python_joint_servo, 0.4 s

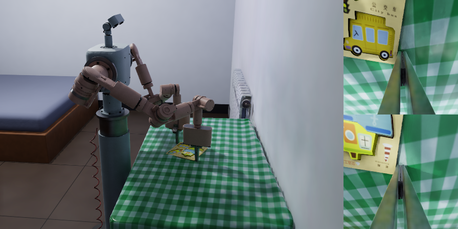R joints -33 94 39 -53 39 97 -35, 480 -120 16, 1 0 -100, 97 -23 1, 0. L joints -114 -105 153 -93 -15 116 33, 356 99 12, 2 0 -100, -97 23 -1, 0. Camera 518 -1776 869, -10 93 -34, 99 10 0
right.servo_j([-0.573, 1.635, 0.687, -0.929, 0.677, 1.686, -0.609])
right.gripper.move(0.000)
left.servo_j([-1.986, -1.841, 2.670, -1.626, -0.263, 2.032, 0.576])
left.gripper.move(0.000)

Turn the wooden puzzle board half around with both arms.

right.servo_j([-0.610, 1.585, 0.664, -1.066, 0.698, 1.732, -0.550])
left.servo_j([-2.018, -1.824, 2.635, -1.596, -0.282, 2.010, 0.612])
